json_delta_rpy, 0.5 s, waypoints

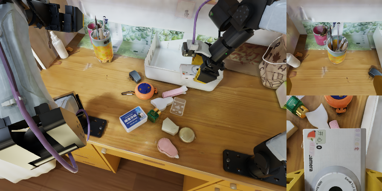R 220 -63 156, -8 42 -90, 98 20 0, 57. L 190 360 302, 84 2 -55, 3 -100 0, 93. Camera -198 20 560, 56 13 -82, 25 -97 1

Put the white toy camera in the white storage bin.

{"right": {"position": {"x": 107.5, "y": 78.3, "z": -13.9}, "rotation": {"roll": -1.5, "pitch": 0.2, "yaw": -3.2}, "grip": 0.17}, "left": {"position": {"x": 0.1, "y": -0.1, "z": 0.2}}}
